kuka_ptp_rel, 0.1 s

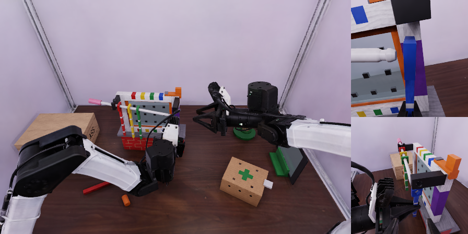R joints 31 86 57 15 -39 -9, 324 -79 270, 32 93 -19, 95 -32 0, 34. L joints -63 123 66 57 -58 10, 360 11 175, 100 -8 1, -8 -98 -17, 6. Camera -158 -20 663, 77 2 -64, 2 -100 -1

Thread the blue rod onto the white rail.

R: GRIP(33.6)
L: PTP_REL {A1 0.00, A2 -0.26, A3 -1.05, A4 1.70, A5 0.41, A6 0.06}
L: GRIP(0.0)
